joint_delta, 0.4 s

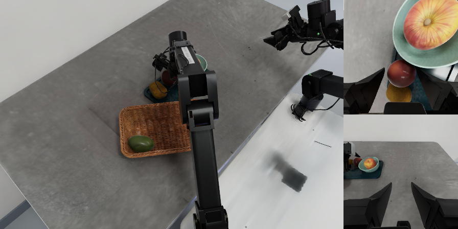R joints -24 28 31 -37 -20 -12, 229 -349 178, 82 -3 -58, -3 -100 1, 48. L joints -42 139 119 -42 -8 41, 460 -58 43, 43 -18 -89, -90 -21 -39, 81. Camera -29 486 814, 38 -44 -81, -75 -66 0

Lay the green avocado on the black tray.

R500500500500500500501 L493384415460486439501
